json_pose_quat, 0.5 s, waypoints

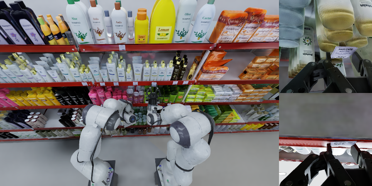R 531 -177 621, 65 -9 76, 8 100 5, 40. L 536 129 146, 58 33 -74, -40 91 9, 44. Camera -129 -18 1276, 66 -4 -75, -4 -100 1
{"right": {"position": [0.531, -0.177, 0.621], "rotation": [0.937, 0.035, 0.346, -0.027], "gripper": 0.040}, "left": {"position": [0.536, 0.129, 0.146], "rotation": [0.339, -0.173, 0.917, 0.115], "gripper": 0.044}}

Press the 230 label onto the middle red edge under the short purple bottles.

{"right": {"position": [0.544, -0.168, 0.628], "rotation": [0.939, 0.017, 0.341, -0.029], "gripper": 0.028}, "left": {"position": [0.536, 0.129, 0.145], "gripper": 0.028}}
